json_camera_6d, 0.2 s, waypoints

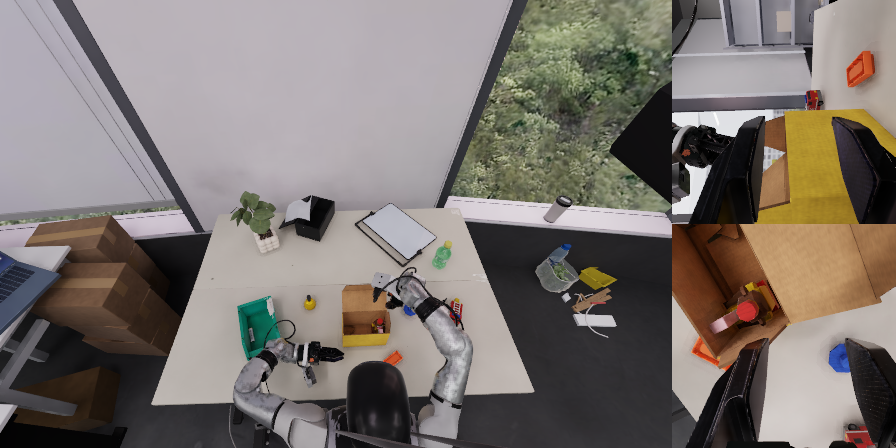R 175 246 913, -19 52 83, 40 -73 55, 43. L 13 406 873, 100 3 -1, -1 65 76, 38. Camera 1039, -1 -65 -76
{"right": {"position": [0.175, 0.246, 0.913], "rotation": [-0.895, -0.441, 0.065, 0.401, -0.735, 0.547], "gripper": 0.043}, "left": {"position": [0.013, 0.406, 0.873], "rotation": [-0.031, 0.755, -0.655, -0.007, 0.655, 0.756], "gripper": 0.038}}

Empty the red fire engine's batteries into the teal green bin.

{"right": {"position": [0.191, 0.225, 0.925], "rotation": [-0.694, -0.715, 0.090, 0.679, -0.608, 0.410], "gripper": 0.054}, "left": {"position": [0.012, 0.406, 0.874], "rotation": [-0.027, 0.749, -0.662, -0.001, 0.662, 0.749], "gripper": 0.037}}
